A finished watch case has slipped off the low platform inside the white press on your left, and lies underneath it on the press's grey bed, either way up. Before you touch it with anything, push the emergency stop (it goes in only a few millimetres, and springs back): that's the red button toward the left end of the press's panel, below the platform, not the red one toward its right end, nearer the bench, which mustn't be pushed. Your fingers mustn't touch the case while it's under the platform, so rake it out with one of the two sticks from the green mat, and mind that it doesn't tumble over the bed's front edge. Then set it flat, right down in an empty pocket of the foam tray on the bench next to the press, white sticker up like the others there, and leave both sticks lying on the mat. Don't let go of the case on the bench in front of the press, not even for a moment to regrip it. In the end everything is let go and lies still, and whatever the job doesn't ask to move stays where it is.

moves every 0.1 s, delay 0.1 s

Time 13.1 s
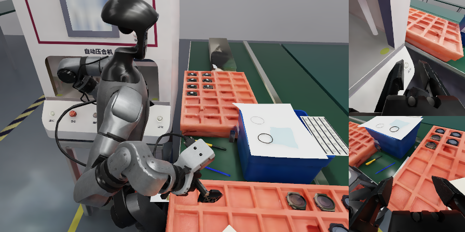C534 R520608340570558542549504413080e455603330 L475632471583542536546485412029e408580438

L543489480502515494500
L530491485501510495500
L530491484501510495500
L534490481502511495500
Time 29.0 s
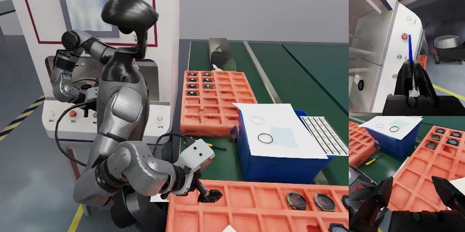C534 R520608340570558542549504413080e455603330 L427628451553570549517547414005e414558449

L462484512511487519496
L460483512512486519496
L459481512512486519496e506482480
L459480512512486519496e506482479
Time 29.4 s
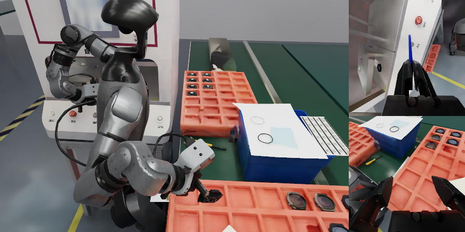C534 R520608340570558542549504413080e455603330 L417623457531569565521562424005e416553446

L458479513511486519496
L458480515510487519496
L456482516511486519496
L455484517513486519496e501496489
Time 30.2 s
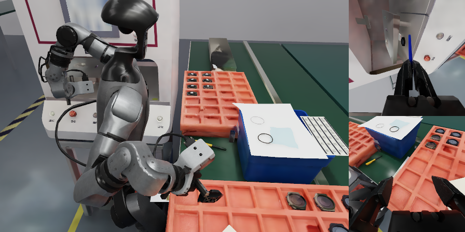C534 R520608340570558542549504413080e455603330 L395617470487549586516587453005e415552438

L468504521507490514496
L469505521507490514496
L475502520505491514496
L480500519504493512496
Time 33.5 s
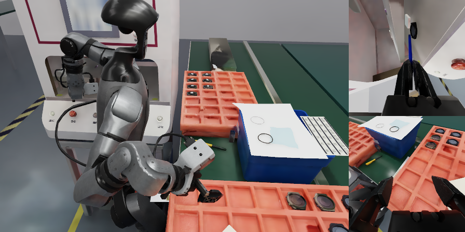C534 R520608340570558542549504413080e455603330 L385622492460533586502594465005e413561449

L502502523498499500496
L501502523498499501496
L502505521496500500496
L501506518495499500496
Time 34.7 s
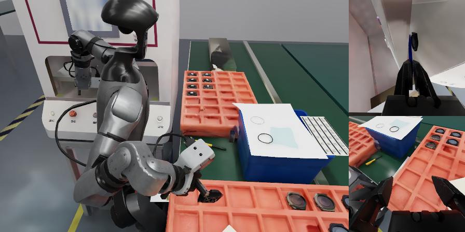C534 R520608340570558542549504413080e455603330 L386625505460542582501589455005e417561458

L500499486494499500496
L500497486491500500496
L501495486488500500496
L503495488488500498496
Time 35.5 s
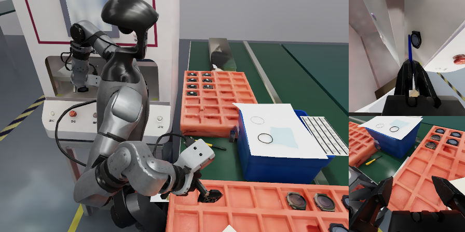C534 R520608340570558542549504413080e455603330 L386621497459553574501582442005e421553457

L500503494
L500503496
L500503496
L500503497
L500503497
L500503497
L500503498
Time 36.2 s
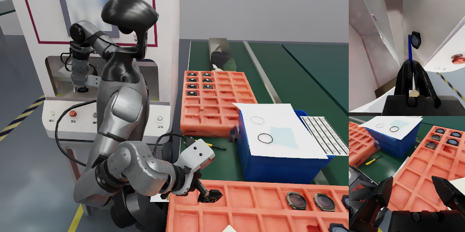C534 R520608340570558542549504413080e455603330 L386621497459553575500582443005e421553457

L501502498
L500502499
L501502499
L500502499
L501502499
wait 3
L496503505
L492505509501500500496
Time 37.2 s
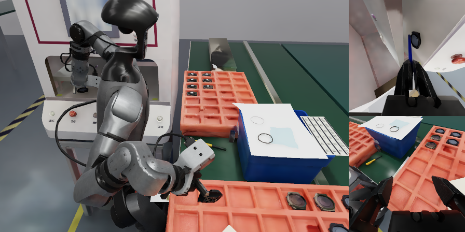C534 R520608340570558542549504413080e455603330 L386622496460553575501582443005e420553457

L493504503
L495501495
L497499489
L498499486
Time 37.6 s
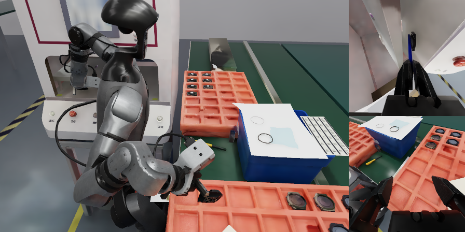C534 R520608340570558542549504413080e455603330 L385623497460552575501582443005e419555456

L498499485
L498499485
L497498485
L497498485
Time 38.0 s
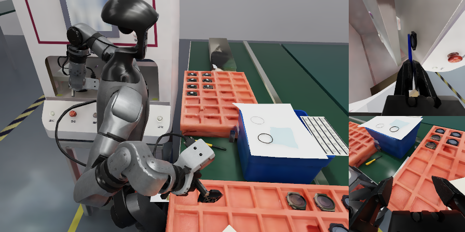C534 R520608340570558542549504413080e455603330 L385623493460552576501583444005e418555455

L497498485
L497498484
L497498488
L497498493
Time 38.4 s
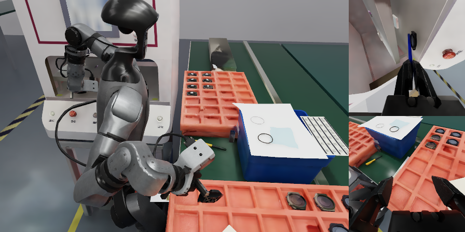C534 R520608340570558542549504413080e455603330 L385623489461552576501583444005e417554453

L497497498
L497495500
L497491505
L498487511
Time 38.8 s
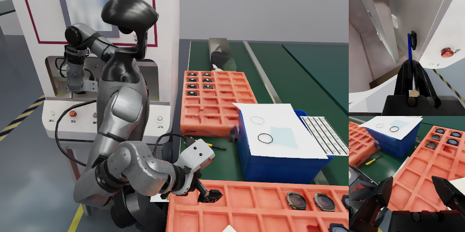C534 R520608340570558542549504413080e455603330 L385623488461553575501582443005e418554453

L499481511
L498475508
L499479507504500501496
L500486507504501500496
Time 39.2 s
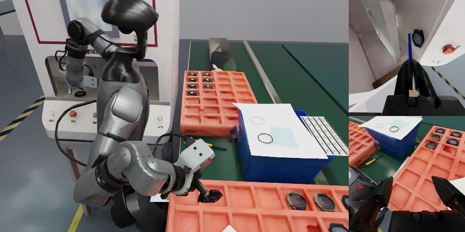C534 R520608340570558542549504413080e455603330 L385619489460556572502579439005e421550453

L500491507504501501496
L498491506505501502496
L497490506505501503496
L497490506505501502496
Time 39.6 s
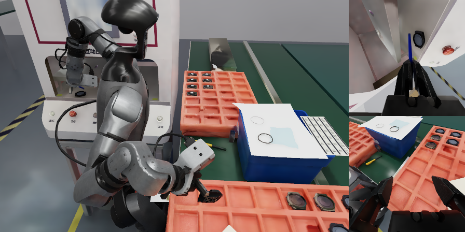C534 R520608340570558542549504413080e455603330 L385619489461557572503579439005e421549453

L498493505503500502496
L499495503
L499497501
hold
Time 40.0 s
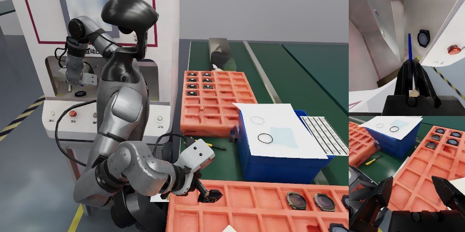C534 R520608340570558542549504413080e455603330 L385617490460554574501581442005e422549453

hold
hold
hold
hold
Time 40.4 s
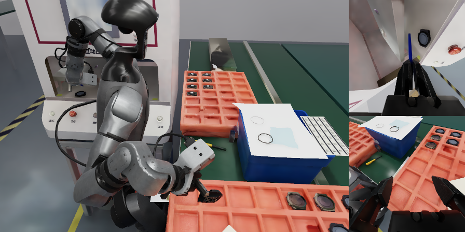C534 R520608340570558542549504413080e455603330 L385616490460553574501581442005e422548453

L502494496499501498496
L504488492498502497496
L514489487494505492496
L523493484491507488496
L531496480489509485496
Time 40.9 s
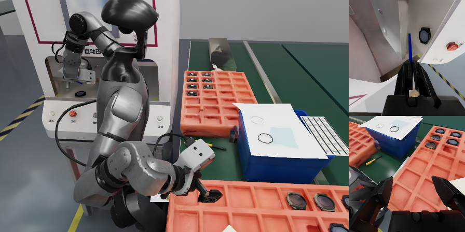C534 R520608340570558542549504413080e455603330 L386612487463557573503580440005e425544451

L536497477488510483496
L538497475486511482496
L539497473486511481496
L526499482490508487496
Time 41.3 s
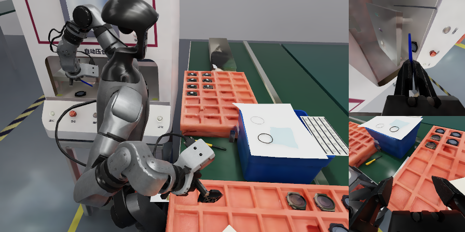C534 R520608340570558542549504413080e455603330 L397609480483571568509570429005e429538447

L526502481490508488496
L529503479489509487496
L535507475486511485496
L535511474486512484496
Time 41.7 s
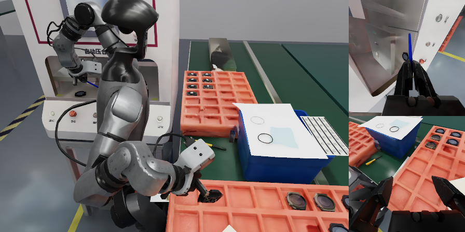C534 R520608340570558542549504413080e455603330 L407608474501580560512560421005e431536445

L535517475486512484496e492504495
L534520476486512484496
L523515484490509490496
L525516483490509490496
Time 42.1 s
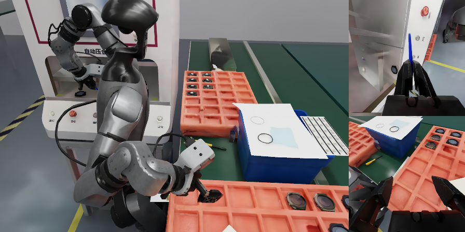C534 R520608340570558542549504413080e455603330 L418613466522586547510546412005e429537443

L528519481489511488496
L524516484491509490496
L524515482490509490496
L528517479489510488496
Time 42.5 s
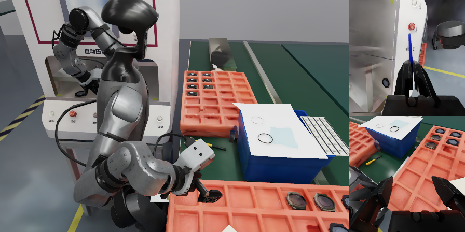C534 R520608340570558542549504413080e455603330 L426618462536586536506536407005e426540445

L524515482491509490496
L524514480490509490496
L528515477489510489496
L525513480490509490496
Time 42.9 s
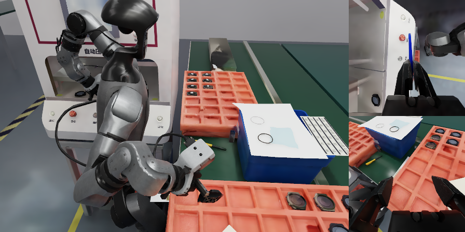C534 R520608340570558542549504413080e455603330 L434623457549584523500526403005e423543447

L525512479491509490496
L529514477490511489496
L526512479491509490496
L527510478490510490496
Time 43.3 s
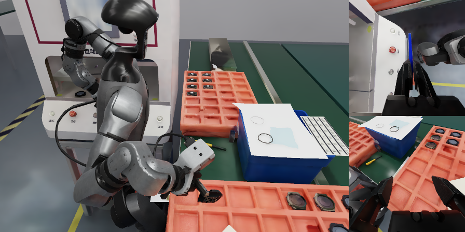C534 R520608340570558542549504413080e455603330 L443628451561579509492517402005e420549450

L530510475489511489496
L527509478491510490496
L528508477491510490496
L532507475490511489496
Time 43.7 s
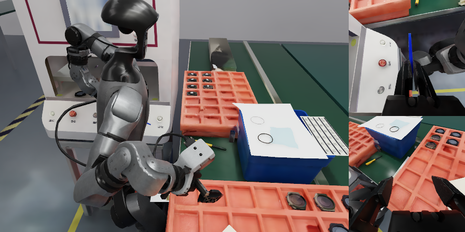C534 R520608340570558542549504413080e455603330 L451632445569572495483509402005e417555453

L529505478491510490496
L529504479491509491496
L533504478490510490496
L532502480491509490496
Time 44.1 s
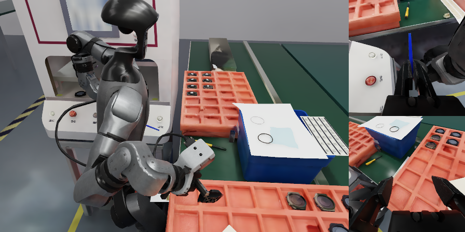C534 R520608340570558542549504413080e455603330 L461635438575563480472503404005e416563457

L533500481491508490496
L537499481490509490496
L538498482491509490496
L537497481492508491496e504532507
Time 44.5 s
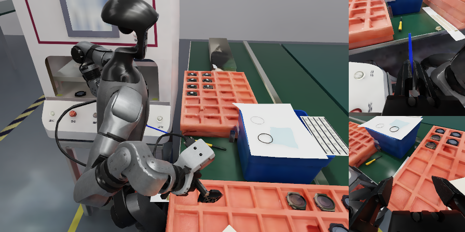C534 R520608340570558542549504413080e455603330 L473636433579551467463498407005e416574461

L538496480492508492496
L541495479492508491496
L539495477493508493496
L538495474494507493496
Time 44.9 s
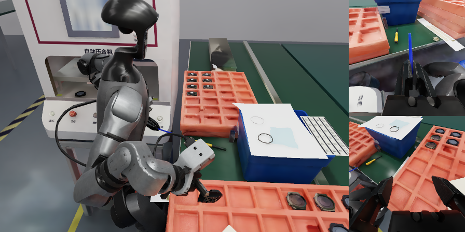C534 R520608340570558542549504413080e455603330 L486637428580541457455494411005e418587463

L537494472495507494496
L533496469496507496496
L529497466496507497496
L528497464497507498496
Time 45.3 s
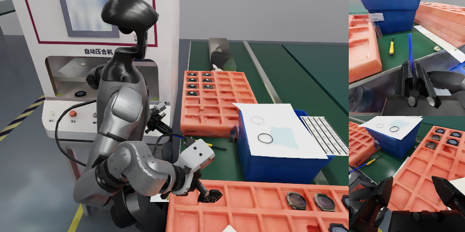C534 R520608340570558542549504413080e455603330 L499638420579535451450492414005e424601463

L517496474498506498496
L518497476501505498496
L524498474502504498496
L531499470504504497496
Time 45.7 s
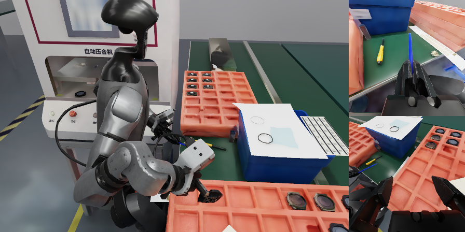C534 R520608340570558542549504413080e455603330 L506640410576535446446489416005e431611459

L528505475507504500496
L526505481508503500496
L523504487507502499496
L519503491506502499496
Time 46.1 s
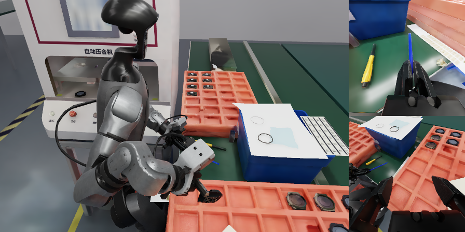C534 R520608340570558542549504413080e455603330 L515644402574541447444492417005e442621453

L516501494505502497496
L513499495503502496496
L511498496502501495496
L512495496501501495496
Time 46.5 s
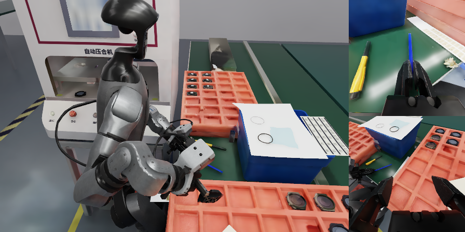C534 R520608340570558542549504413080e455603330 L518649401572546448444495417005e447623451

L512491497501501494496
L510491498501501494496
L509492498500501494496
L508495498500501494496
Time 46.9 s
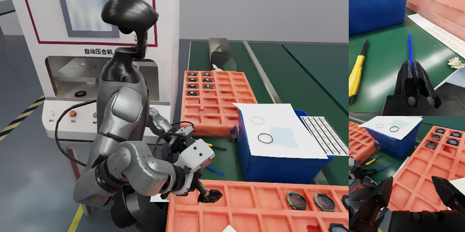C534 R520608340570558542549504413080e455603330 L519651400572547449444495417005e448624450

L508494499500502494496
L507492499501502495496
L506492499502502496496
L506492500502501496496
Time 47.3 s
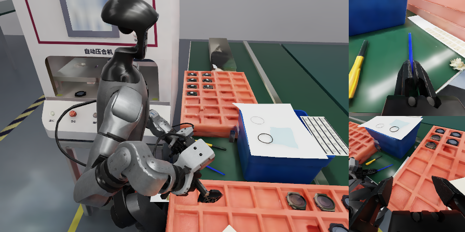C534 R520608340570558542549504413080e455603330 L520651400573544448444495417005e448624450

L506492500502501496496
L505492500501501497496
L505492500501501497496
L504492499500501497496
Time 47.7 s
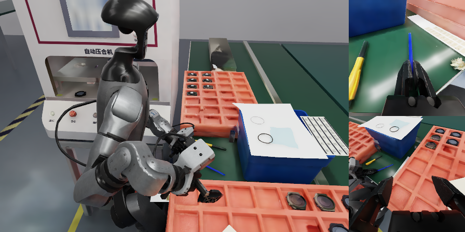C534 R520608340570558542549504413080e455603330 L520651400573545449444497418005e448624450

L504493499
L502495499
L501496499
L501497499
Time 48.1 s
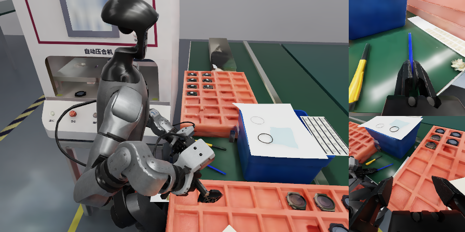C534 R520608340570558542549504413080e455603330 L521650400573544448443499418005e449624450

hold
hold
hold
L500497500500500500540
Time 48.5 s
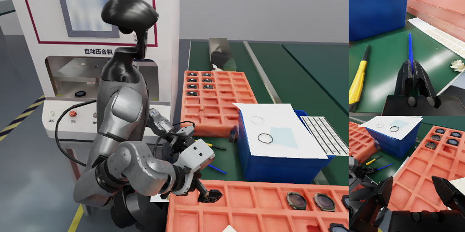C534 R520608340570558542549504413080e455603330 L521649400574544448443499418005e449624450

L500495500500500500540
L501485502499499499540
L501478504499498499536
L504464512496495495522
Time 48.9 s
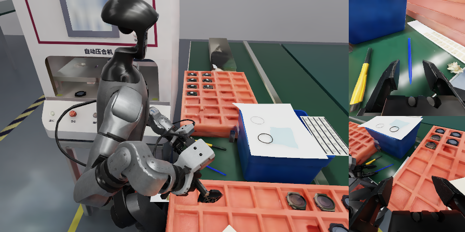C534 R520608340570558542549504413080e455603330 L521646400574542448443499418053e449624450

L506456518494493493510
L507452528492490490500
L506455536491488490500
L504467542492487491500
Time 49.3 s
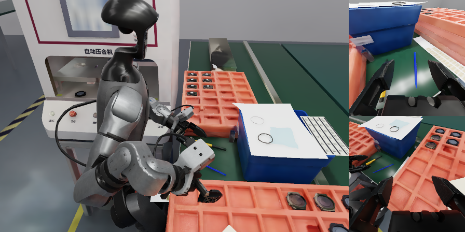C534 R520608340570558542549504413080e455603330 L523631406582531452450498413069e446623452

L501476542493488492500
L499484541495489494500
L495488541495488496500
L491493542495487498500
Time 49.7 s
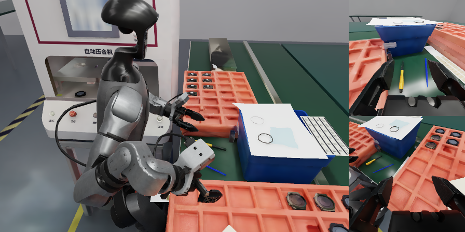C534 R520608340570558542549504413080e455603330 L523624420590521463463495407069e438619453

L488495542496487498500
L484497541496487499500e472476504
L481500539496487501500e472474502
L478502539496486502500
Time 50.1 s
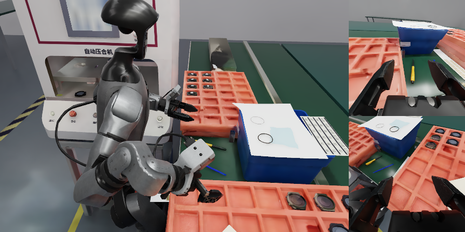C534 R520608340570558542549504413080e455603330 L518623434595519475477491403069e428613453

L487499528497490501500
L484500526498490502500
L479503528497489504500
L472504533497486505500
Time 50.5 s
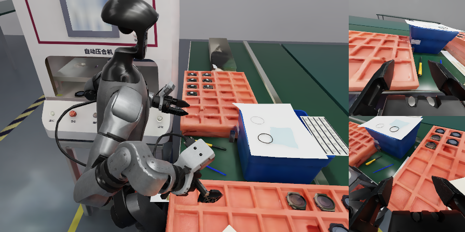C534 R520608340570558542549504413080e455603330 L512623444597521488490487401069e420605452

L472502533497486504500e481469492
L470503533497485505500e483467492
L471503531497486505500
L469503530496485505500
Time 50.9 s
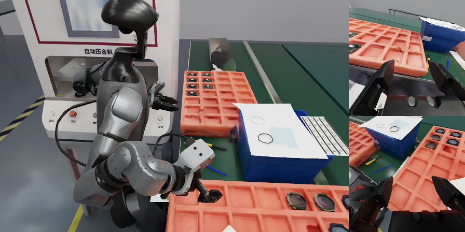C534 R520608340570558542549504413080e455603330 L501624454596526502507482402069e413595448

L466504529496485506500
L468504527497486506500
L467504526498486507500
L464504525498485507500
